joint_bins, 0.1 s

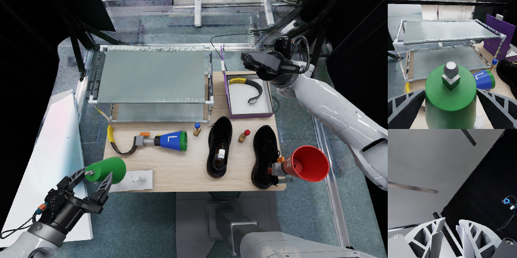R joints -40 -73 32 -58 98 26 77, 441 77 467, -17 77 62, 58 59 -57, 21. L joints 162 -60 -152 -107 -49 7 -54, 213 478 259, 82 -30 -49, -30 -95 7, 63. Camera 165 202 792, 32 0 -95, -1 -100 0

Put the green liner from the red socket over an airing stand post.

128 128 128 128 128 128 128 71 122 126 127 128 133 132 125 182
